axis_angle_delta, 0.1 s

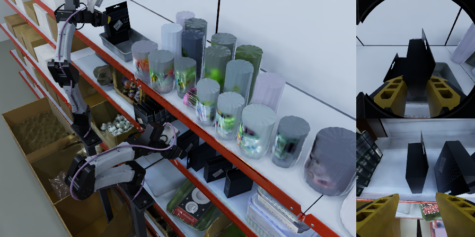R 235 -213 109, 81 5 -58, 5 -100 -1, 67. L 293 370 501, 96 0 -29, 1 -100 3, 31. Camera -344 -961 1118, 47 58 -67, 77 -63 0

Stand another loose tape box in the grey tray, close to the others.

right position: 2.7 0.4 -2.2; rotation: 0.03 -0.90 0.44 1.4; gripper: 6.7
left position: 0.5 0.9 0.7; rotation: 0.51 -0.86 0.00 9.0; gripper: 0.0
